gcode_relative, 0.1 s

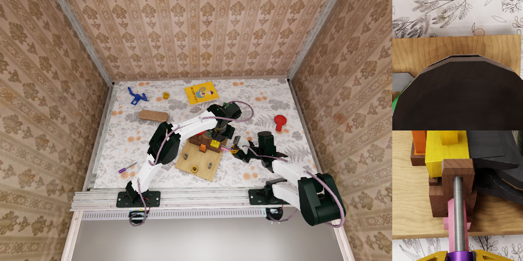R 216 -148 71, 39 76 -53, 91 -42 7, 14. L 314 -91 82, 27 -11 -96, -40 -92 -1, 80. Camera -169 16 958, 49 2 -87, -1 -100 -3

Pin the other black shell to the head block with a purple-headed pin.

T1 G91 G1 X0.3 Y1.6 Z1.0 A1.3 B-0.7 C0.1 S11.8
T2 G91 G1 X0.0 Y0.0 Z0.0 A0.0 B0.0 C0.0 S39.0
